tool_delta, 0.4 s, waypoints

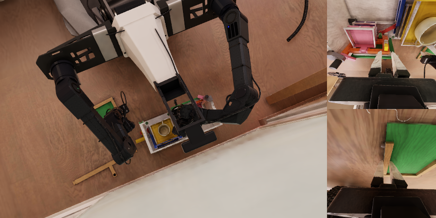R -232 1471 203, -12 97 22, -88 0 -48, 14. L 84 1309 176, -5 99 12, -93 0 -36, 22. Camera 1494, 0 99 15, 100 0 0

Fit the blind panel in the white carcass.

R493500476500500499486 L516480502499498514499
